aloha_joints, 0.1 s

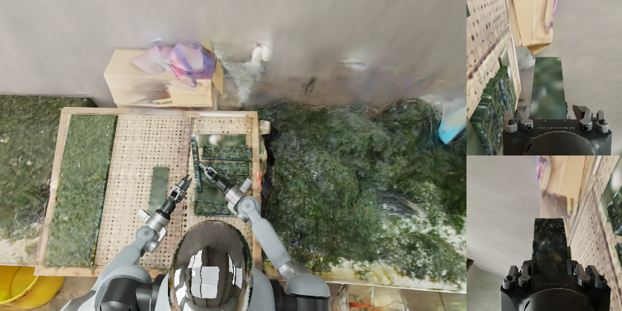R joints -53 79 -4 90 90 -18 -10, 555 130 249, 61 78 17, 32 -4 -95, 51. L joints 86 -49 -16 -103 -113 4 33, 488 157 229, 82 -50 27, -30 2 95, 72. Camera -104 -26 1269, 57 0 -82, 4 -100 2
[1.509, -0.864, -0.271, -1.799, -1.969, 0.074, 0.577, 0.70, -0.932, 1.373, -0.077, 1.575, 1.578, -0.315, -0.179, 0.50]

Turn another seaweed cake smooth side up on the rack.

[1.507, -0.864, -0.268, -1.796, -1.969, 0.078, 0.578, 0.71, -0.910, 1.356, -0.113, 1.574, 1.635, -0.265, -0.162, 0.35]
